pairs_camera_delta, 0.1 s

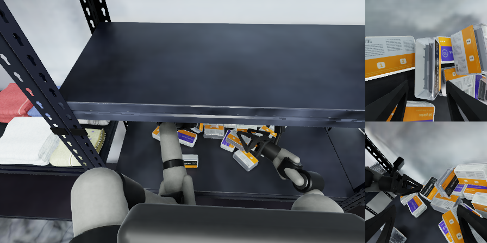R 229 41 786, -65 -54 54, 68 -8 73, 78. L 34 2 922, 56 5 83, 82 -16 -55, 49. Camera 783, -1 -63 -78

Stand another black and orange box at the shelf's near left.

R: position x=+2 y=+6 z=+2 rotation rx=-0.4 ry=-0.8 rz=-0.5 grip=+1 | L: position x=+9 y=+7 z=+8 rotation rx=-0.4 ry=-0.2 rz=-0.1 grip=+1
